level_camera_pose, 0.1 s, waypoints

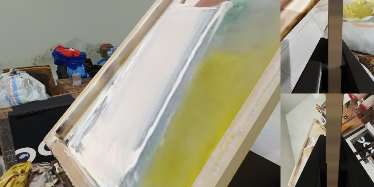R -67 682 1864, -28 5 -96, 55 82 -12, 6. L -42 564 1161, -84 54 -11, -55 -83 12, 6. Camera 1394, 0 34 94, 100 0 0
R483671716472505404555582488006 L490641540416554489445417512006

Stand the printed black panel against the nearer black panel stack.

R485675718471505404557581487000 L487642543420559489440421514000
